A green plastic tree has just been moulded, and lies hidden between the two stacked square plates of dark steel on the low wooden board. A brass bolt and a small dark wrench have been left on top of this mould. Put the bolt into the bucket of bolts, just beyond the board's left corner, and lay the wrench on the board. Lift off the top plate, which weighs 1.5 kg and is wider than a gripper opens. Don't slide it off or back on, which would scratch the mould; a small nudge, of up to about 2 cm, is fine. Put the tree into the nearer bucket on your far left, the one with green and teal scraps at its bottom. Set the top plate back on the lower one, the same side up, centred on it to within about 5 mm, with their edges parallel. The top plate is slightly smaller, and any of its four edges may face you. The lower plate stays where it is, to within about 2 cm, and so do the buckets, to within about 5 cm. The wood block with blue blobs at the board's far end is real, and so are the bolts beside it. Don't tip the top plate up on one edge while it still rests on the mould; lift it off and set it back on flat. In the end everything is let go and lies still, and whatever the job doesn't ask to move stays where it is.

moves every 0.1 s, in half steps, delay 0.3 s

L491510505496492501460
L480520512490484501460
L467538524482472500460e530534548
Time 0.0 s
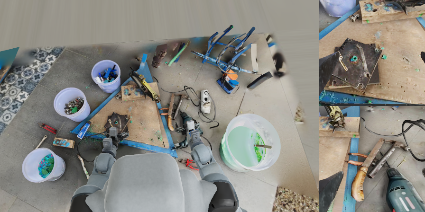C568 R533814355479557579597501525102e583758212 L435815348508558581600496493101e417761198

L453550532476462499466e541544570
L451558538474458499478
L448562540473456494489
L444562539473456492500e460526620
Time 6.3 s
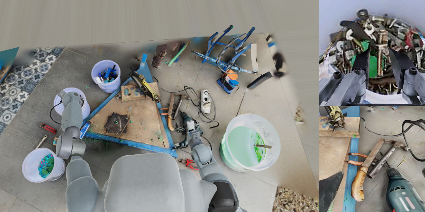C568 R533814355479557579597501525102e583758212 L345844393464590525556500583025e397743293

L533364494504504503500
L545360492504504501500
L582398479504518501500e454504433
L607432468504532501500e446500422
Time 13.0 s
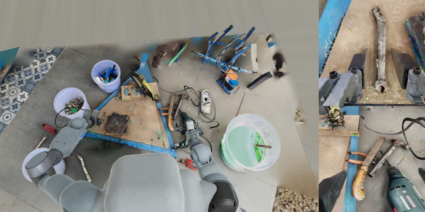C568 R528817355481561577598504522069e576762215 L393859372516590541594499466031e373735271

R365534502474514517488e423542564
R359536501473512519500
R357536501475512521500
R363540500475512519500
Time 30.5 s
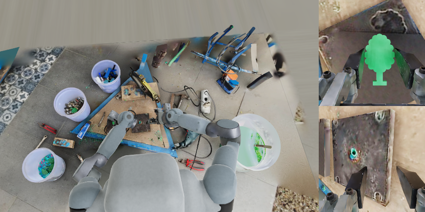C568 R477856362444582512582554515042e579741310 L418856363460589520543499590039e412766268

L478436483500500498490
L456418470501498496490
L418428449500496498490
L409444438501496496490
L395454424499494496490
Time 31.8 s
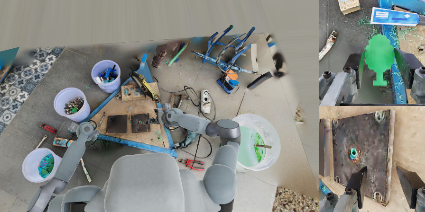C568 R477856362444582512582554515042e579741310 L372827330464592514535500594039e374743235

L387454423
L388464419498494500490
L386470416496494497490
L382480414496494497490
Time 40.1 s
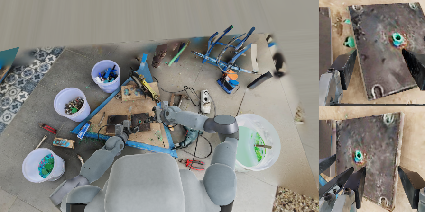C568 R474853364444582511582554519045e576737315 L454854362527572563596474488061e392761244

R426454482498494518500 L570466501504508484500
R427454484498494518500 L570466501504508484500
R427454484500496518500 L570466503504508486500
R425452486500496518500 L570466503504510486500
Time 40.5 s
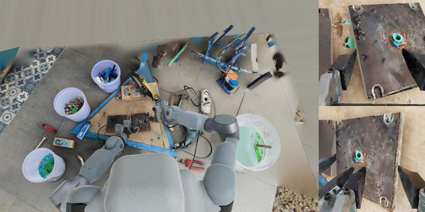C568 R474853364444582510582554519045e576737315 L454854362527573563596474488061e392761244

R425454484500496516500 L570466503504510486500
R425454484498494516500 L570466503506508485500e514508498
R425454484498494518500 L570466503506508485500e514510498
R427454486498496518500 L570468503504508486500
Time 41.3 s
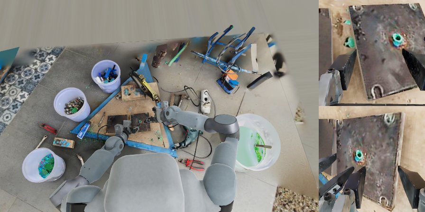C568 R474853364443582510582554519045e576737315 L454854362528573563596474488061e392761243

R427456484498494518500 L572466504504508486500
R427456486498496518500 L572466504504508486500
R427456486500496516500 L572466504506508485500
R427456486500496516500 L572466504506508485500
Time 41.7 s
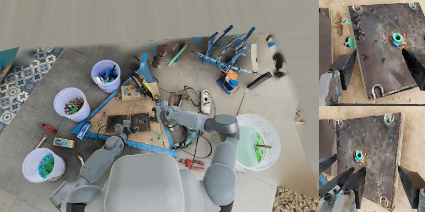C568 R474853363443582510582554519045e576737315 L454854362528573563596474487061e392761243

R427456484500496516500 L570468503504508486500
R426454482498494518500 L570470501504508486500
R426454482498494518500 L570468501504508486500
R427454484498494518500 L570468503504508486500
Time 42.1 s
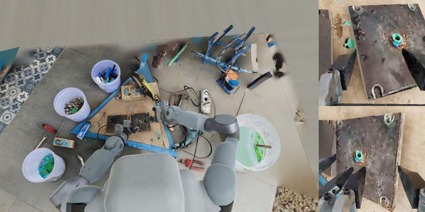C568 R474853364444582511582554519045e576737315 L454854362528572563596474487061e392761243

R427454486500496518500 L570468503504508486500
R427454486500496518500 L570468503504508486500
R427454486500496516500 L568466503504508486500
R429452485498496516500 L568464503504508486500
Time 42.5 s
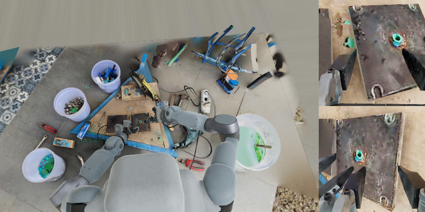C568 R474853364444582510582554519045e576737315 L454854362528572563596474487061e392761243

R423446486498496516500 L558458504504508486500
R417442487498496516500 L548454504504508486500
R403436485500496516500 L534452504506508487500
R393436484500496516500 L522454501506508489500
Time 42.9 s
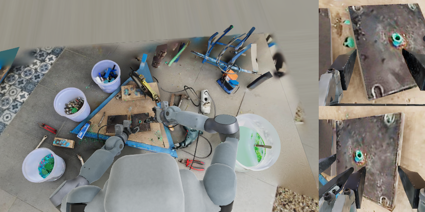C568 R474852364444582510582554518045e576737315 L454853362528573563596474487061e391760243

R380438480500498518500 L510458501504510488500
R373438481500498518500 L504460503504510488500
R365444480498498516500 L496464501504510488500
R362448478498498516500 L492470501504510488500
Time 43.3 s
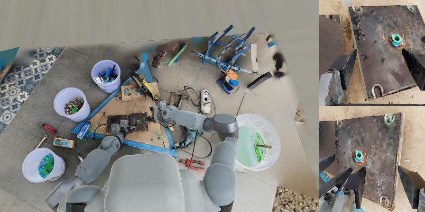C568 R468850363444582511583554517045e574737316 L448850362529572563595473486061e387757242

R360452477498500518500 L490476501504510488500
R360454477498500518500 L492478501504512486500
R362456478498500516500 L492480501504512486500
R367454480500500516500 L497482504504510488500e492492499
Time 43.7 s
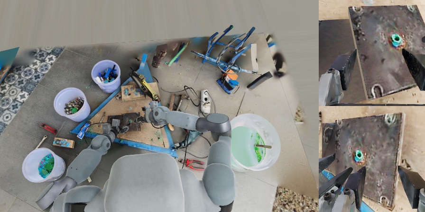C568 R453849362444582513583554515045e564739317 L433849361531572562595474483061e380752241

R389454481500498518500 L522480505504508488500e500500498
R398456478498498518500e459518491 L530482502504508486500
R400458479498498516500e457518490 L533484498502510486500
R396454480498498516500 L528484500502510488500
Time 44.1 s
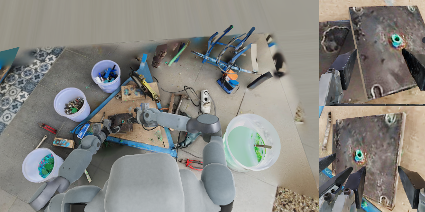C568 R443849361445582514583554514045e556742317 L423849362532572562595474481061e377748241

R407452484500496516500 L538482503504508488500
R413452484500496518500 L546482504504508488500
R416454483500496518500 L548482502504510488500
R414452482500496516500 L546482502504510488500
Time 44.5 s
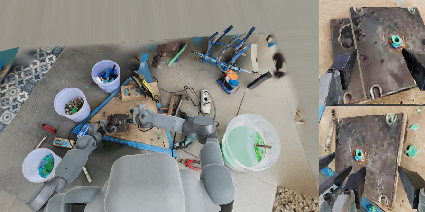C568 R438850361445582514583554513045e552744316 L418850361533572561595474481061e376747241

R414452482500496516500 L546482502504508488500
R418452481498496516500 L550484501504508486500
R420452481498498516500 L552482501504510486500
R418452483498498518500e475510493 L550482503502510488500
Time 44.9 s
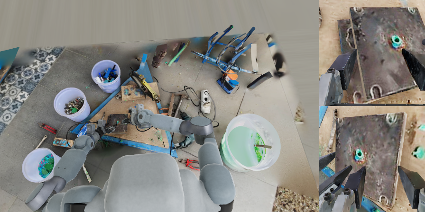C568 R435851361445582515584554512045e549745315 L415850361533572561594474480061e375746241

R421452484500496518500e477508493 L554482503502508488500
R428452482500496516500 L560482502504508488500
R430450483500496516500 L563482500504508488500
R430450481500496516500 L563482500504508488500
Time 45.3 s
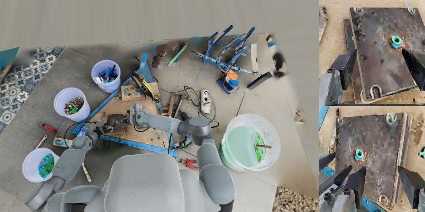C568 R433851361445582515583554512045e547746315 L413850362533572561594474479061e375746241

R430450481498496516500 L563482498502508488500
R430450481498494516500 L563482498502508488500
R430450483500494516500 L563482500502508488500
R429450485500496516500 L562480502504508488500
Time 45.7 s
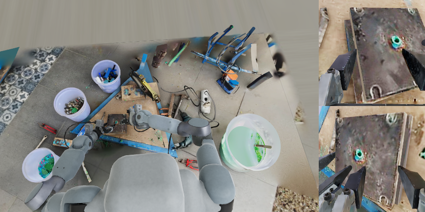C568 R433851361445582515583554511045e547746314 L413850362533572561594474479061e375746241

R429450485500496516500 L562480502504508488500
R429450485500496516500 L562482502504508488500
R430450483500496516500 L563482500504508488500
R426448482500494518500 L561484498504506486500
R422446482500490518500 L559486496502504486500
R420446481500492518500 L559488496502504488500
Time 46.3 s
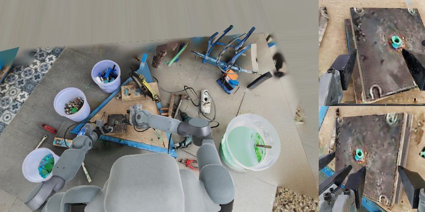C568 R433851361445582515584554512045e547746314 L413850362533572561594474479061e375746241

R419446483500494516500 L561488498504506488500
R425450484500494516500 L564488500504508488500
R427452484500494516500 L566488501502508486500
R434456483500496516500 L567490499502508486500
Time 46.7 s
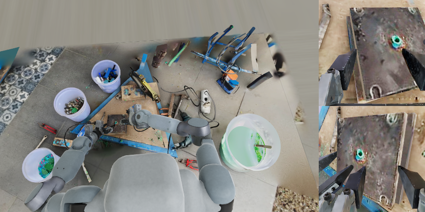C568 R432851360444582514583554513045e546746315 L412851361532572562595474481061e375746241

R436460483500496516500 L565492498502508488500
R448468485498496512500 L557494497501508490500
R459476487499496510500 L549496496501506492500
R469482490499496508500 L534496499499504494500
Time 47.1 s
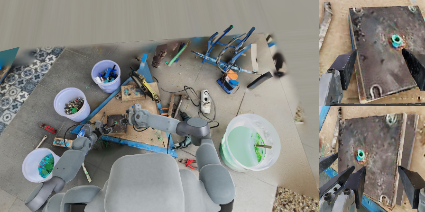C568 R432851361444582514583554513045e545746315 L412852360532572561595474481061e375746241

R483490494499498506500 L525500497499502496500
R494498497500500502500 L514502498498500498500
R504506499500500500500 L504504499
R510506499e507510491 L498504500500500500500
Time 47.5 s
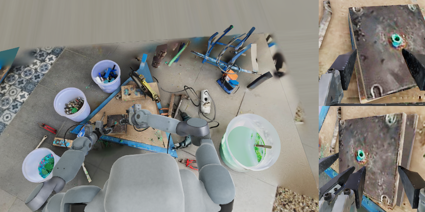C568 R432851361444582514583555513045e545746314 L412852361532573561595474481060e375746241

R516506500e511510491 L492502499
R514504500 L492502499
R508500501 L490502499
R502498498 L490500499500500500514
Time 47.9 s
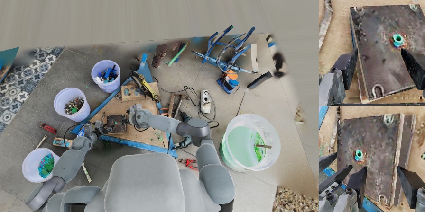C568 R434852361444582514583555513042e547747314 L411853361532572561595474481057e375746241

L490500501
L492500501500500500496
L494500501500498502489
L494498501500498502490
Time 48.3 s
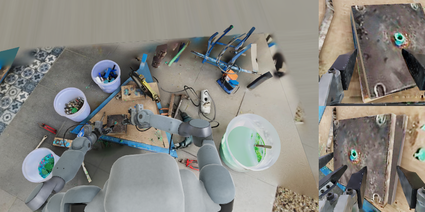C568 R435852361444582514583555513042e548747314 L411853360533572561594473481067e375746241

hold
hold
hold
hold
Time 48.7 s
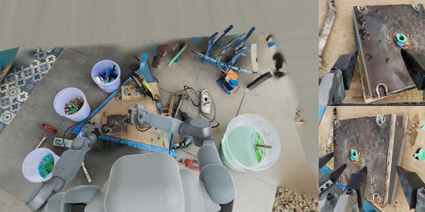C568 R435852361444582514583555513042e548747314 L410853361532572561595474481057e375746241

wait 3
R504482499 L496482499
R508464497 L492464497
R516436488502500498540 L482436485500500500540
R518416474502498500540 L477422473500500500540
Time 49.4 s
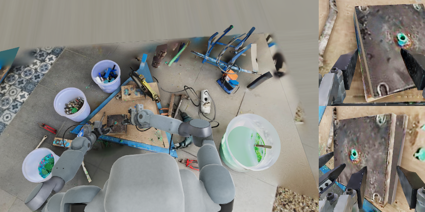C568 R435852360444582513583555513042e550747314 L410852360532573561595474482057e373744240

R510424467500498502540 L480432471502502500534
R506442473500498502532 L491450475502502498515
R500470484500498502520e519504492 L500478484500500498505
R498488498502500502511e507508493 L501492496
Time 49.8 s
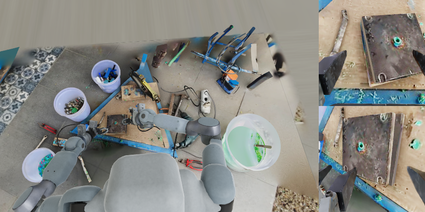C568 R440838356445582513583554513086e559745314 L404838356531573561595474482098e368736235

hold
hold
hold
hold
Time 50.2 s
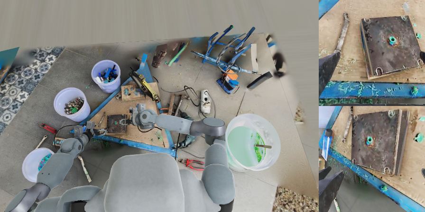C568 R440835355444582514583555514101e562744314 L404836354532573561595474482100e365733233

hold
hold
hold
hold
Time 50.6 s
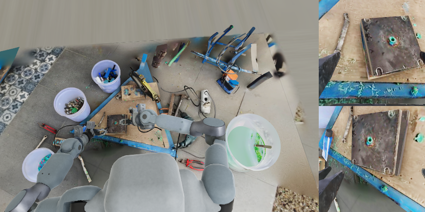C568 R440835355444582514583555514101e563744314 L404836354532573561595474482100e365733233

hold
hold
hold
hold
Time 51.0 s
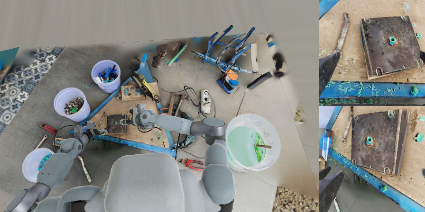C568 R440835355444582514583555514101e563744314 L404836354532573561595474482100e365733233

hold
hold
hold
hold
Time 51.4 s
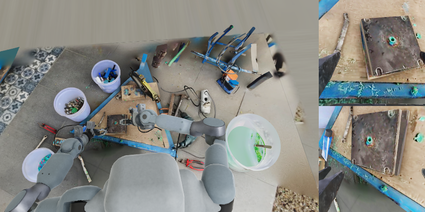C568 R440835355444582514583555514101e563744314 L404836354532572561595474482100e365733233

done
